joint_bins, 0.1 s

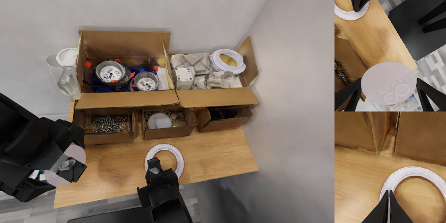R joints 3 38 41 -135 -12 -41 57, 312 -171 28, 78 17 -60, 22 -97 2, 2. L joints 96 -23 -100 105 87 -40 -66, 319 9 155, -13 -20 -97, -85 52 1, 83. Camera 237 -144 503, 47 -19 -86, -14 -98 14

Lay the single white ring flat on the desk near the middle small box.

128 128 128 128 128 128 128 0 128 128 128 128 128 128 128 202
